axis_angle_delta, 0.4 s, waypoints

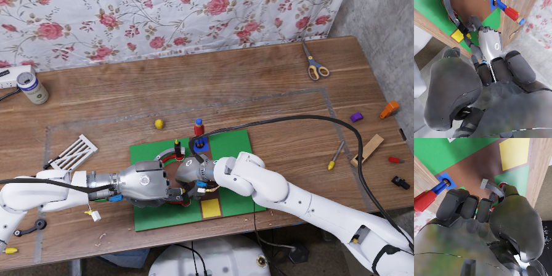R 420 30 83, -12 -15 -98, -86 -48 17, 23, tips -67 -148 224, -63 -180 226, -24 -140 128, -9 -151 127, 10 -155 115. L 378 93 207, 19 -26 -95, 29 -91 30, 32, tips -68 152 208, -67 193 209, -31 151 116, -11 156 108, 6 158 101. Camera 112 38 1037, 45 -8 -89, -17 -98 0

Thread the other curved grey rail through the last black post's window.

right position: 1.9 -1.9 3.2; rotation: 0.77 0.17 0.61 4.6; gripper: 2.6; thumb: 0.0 0.0 0.0; index: 0.0 0.1 0.0
left position: 0.0 0.0 0.0; gripper: 3.3; thumb: 0.0 0.0 0.0; index: 0.0 -0.1 0.0; ring: 0.0 0.0 0.0; little: 0.0 0.0 0.0
